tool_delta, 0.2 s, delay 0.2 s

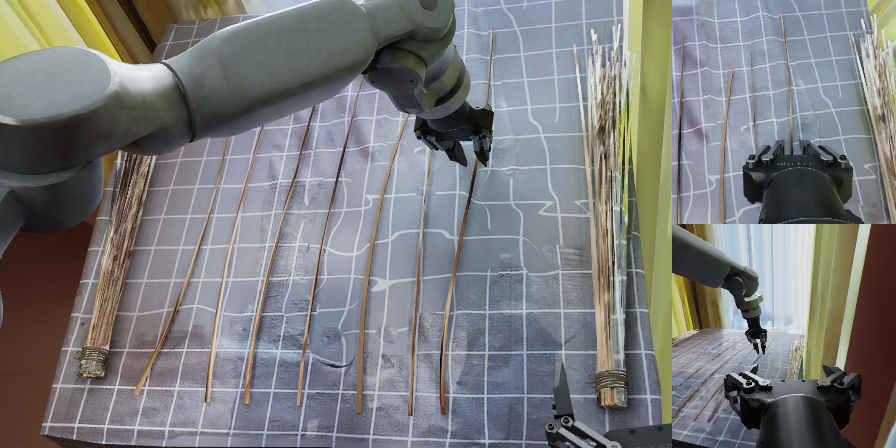R 65 692 301, -1 25 97, 100 -2 1, 102. L -51 855 655, 13 98 17, 96 -8 -26, 25. Camera 869, -22 80 55, 97 26 0

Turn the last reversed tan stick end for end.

L501498499500500500501
